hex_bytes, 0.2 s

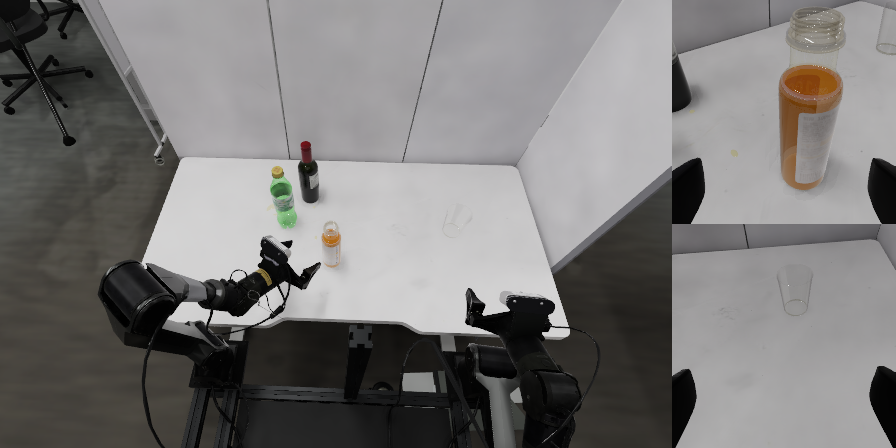R 323 686 273, 1 47 88, 100 8 -6, 99. L -90 807 434, 59 41 69, 76 -1 -65, 93. Camera 937, 0 84 55, 100 0 0

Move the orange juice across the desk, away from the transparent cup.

80080080080080080000078C85F8437B8806828121
